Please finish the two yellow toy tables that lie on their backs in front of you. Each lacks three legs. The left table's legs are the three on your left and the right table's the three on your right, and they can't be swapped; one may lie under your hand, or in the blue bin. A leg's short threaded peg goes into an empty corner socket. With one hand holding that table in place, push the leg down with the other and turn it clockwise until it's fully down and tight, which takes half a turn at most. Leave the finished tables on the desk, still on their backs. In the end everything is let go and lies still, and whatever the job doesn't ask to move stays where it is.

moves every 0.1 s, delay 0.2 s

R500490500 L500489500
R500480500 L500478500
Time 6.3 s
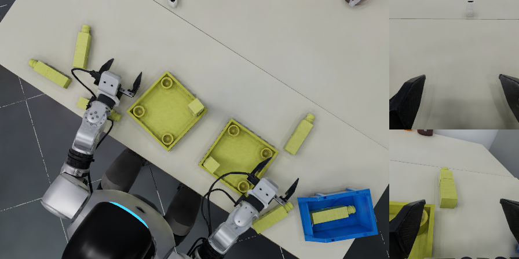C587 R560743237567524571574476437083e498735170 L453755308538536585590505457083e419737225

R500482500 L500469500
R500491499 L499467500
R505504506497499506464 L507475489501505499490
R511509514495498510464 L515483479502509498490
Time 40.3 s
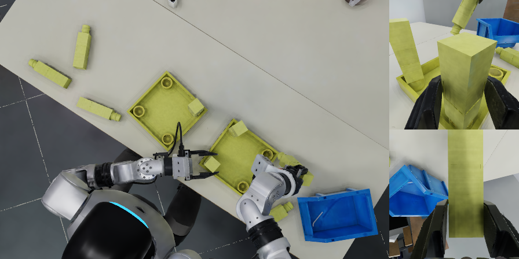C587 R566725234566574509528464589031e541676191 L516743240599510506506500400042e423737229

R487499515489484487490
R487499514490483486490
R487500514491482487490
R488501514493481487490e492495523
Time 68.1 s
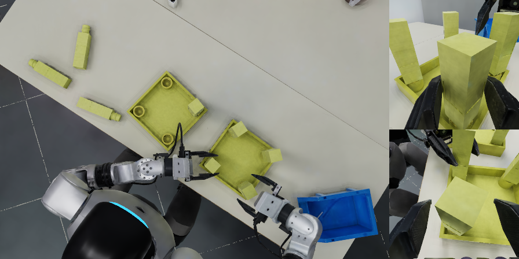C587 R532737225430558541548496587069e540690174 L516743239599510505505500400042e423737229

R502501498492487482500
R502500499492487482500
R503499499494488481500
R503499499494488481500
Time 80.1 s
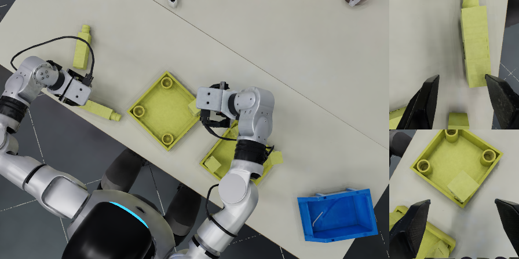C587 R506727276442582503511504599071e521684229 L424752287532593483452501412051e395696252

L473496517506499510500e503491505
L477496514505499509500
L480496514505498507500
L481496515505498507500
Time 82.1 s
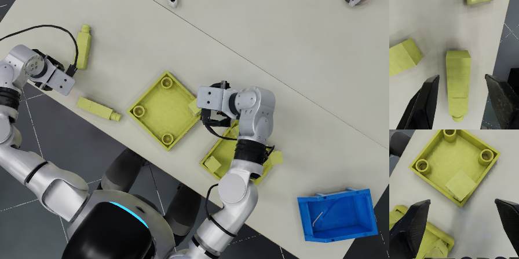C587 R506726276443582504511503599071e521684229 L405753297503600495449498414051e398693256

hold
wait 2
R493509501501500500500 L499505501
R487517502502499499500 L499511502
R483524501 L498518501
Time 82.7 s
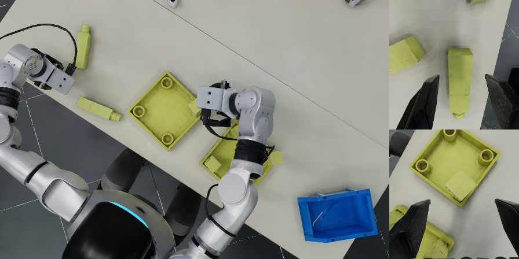C587 R506726276443582504511503599071e521684229 L405752298504600496449499414051e398694257

R485527500 L499524498
R488523500 L499521498
R490518500 L499517499
R495511500 L499512499
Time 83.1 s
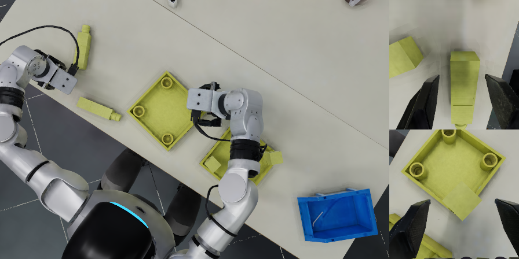C587 R500733277443582505510501600071e521686229 L405758299504600497450499414051e399697257

R498508499 L500509498
R500505498499500500460 L500505498499500501460
R500504498499500500460 L501503498499500501460
R500503499499500500460 L501503498499500500464
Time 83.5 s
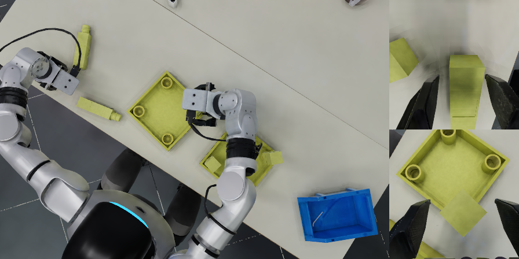C587 R498736277443582505510501600065e521687229 L405761299503600497450499414044e400700258

R500503499500500500460 L501503498499501500470
R500503499500500500460 L501503498499501500470
R500502499500500500460 L501503498499501500470
R500504499 L501492498
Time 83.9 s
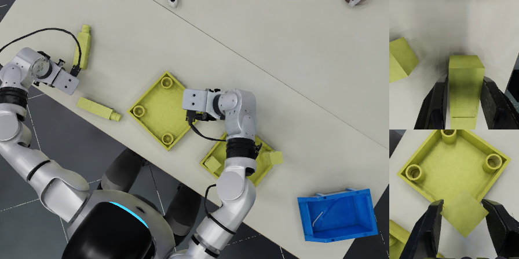C587 R498737277443582505510501600042e521687229 L405761299503600497450499413031e400699258

R500505499 L501480498
R500505499 L513477494498500495490
R500504499 L526477494497500490490
R500504499 L536479489495501485490
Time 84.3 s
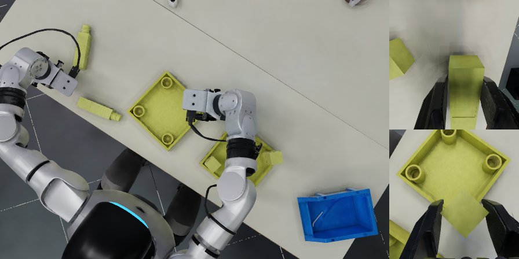C587 R498737277443582505510501600042e521687229 L404759297502600495449497414031e399698257

R500505499 L538478488494501484490
R500505499 L532481490494501486490
R500504499 L534480490494501486490
R500504499 L535479488493501485490e500489501
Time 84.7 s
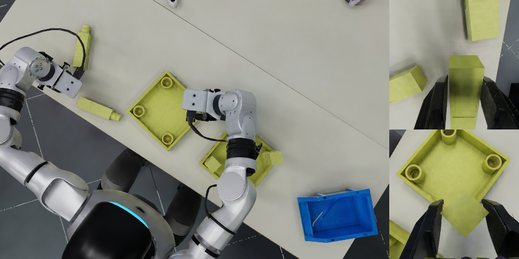C587 R498737277442582505510501600042e521687229 L415753293517598487449497414031e398694256

R500505499 L531482489494501486490
R500505499 L531483487493500486490
R500504499 L533482485492500485490
R500504499 L529482488493501487490
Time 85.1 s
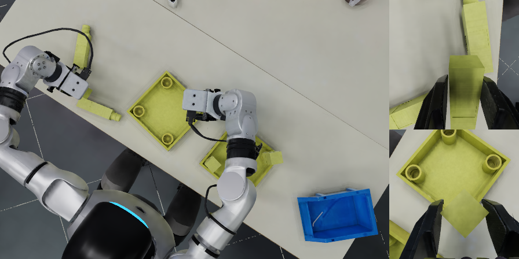C587 R498737277442582505510501600042e521687229 L425747288532592479448499415031e398692256

R500505499 L530480489493501486490
R500505499 L533479488492501485490
R500504499 L529482489493501487490
R500504499 L530481488493501486490e502496502
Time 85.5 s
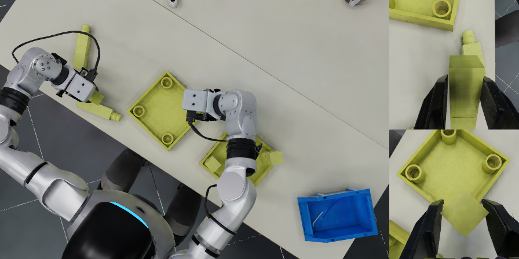C587 R498737277442582505510501600042e521687229 L435742283545584470447498415031e398691256

R500505499 L533480486492501485490e502496502
R500505499 L527484487493501487490
R500504499 L527484486492500486490
R500504499 L531482484491500484490
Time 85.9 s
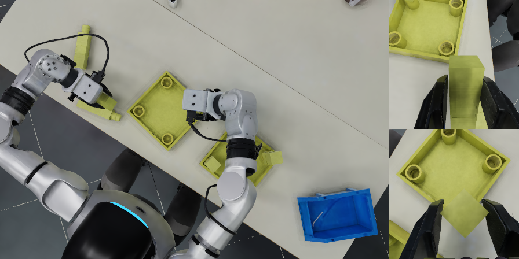C587 R498737277442582505510501600042e521688229 L445737278557573461446498416031e398691257

R500504499 L526484487493500487490
R500505499 L528483487493500486490
R500505499 L532480486492500484490
R500504499 L526483488494500487490
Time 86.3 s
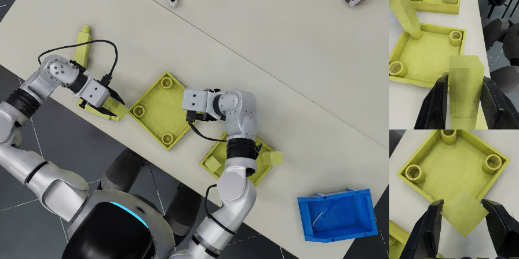C587 R498737277442582505510501600042e521688229 L454733273566559455445497416031e398693257

R500504499 L526484487493500486490
R500505499 L529484484492500484490
R500505499 L535483480489500481490
R500504499 L534485479489500481490
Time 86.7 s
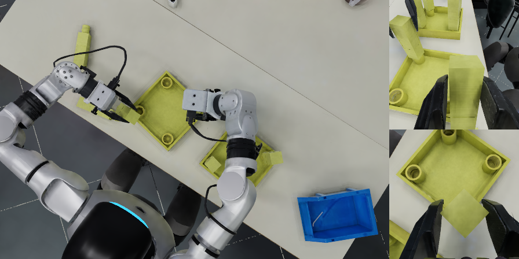C587 R498737277442582505510501600042e521688229 L463729268575544450446498416031e399697257

R500504499 L522489486493500487490
R500505499 L519492488494499488490
R500505499 L519493488494499488490
R500504499 L520494486493500487490
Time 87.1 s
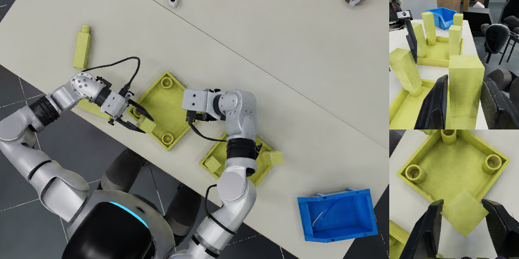C587 R498737277442582505510501600042e521688229 L473726262582523447446498416031e401704257

R500504499 L512495491497500492490
R500505499 L510496492498500493490
R500505499 L510497492498500493490
R500504499 L510498491497500492490
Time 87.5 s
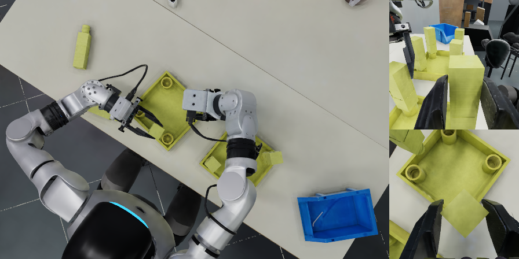C587 R498737277442582505509501600042e521688229 L479725259584510447447497415031e403710256

R500504499 L508498493498500493490
R500504499 L507498495498500494490
R500504499 L507498495498500495490
R500504499 L507498494498500495490
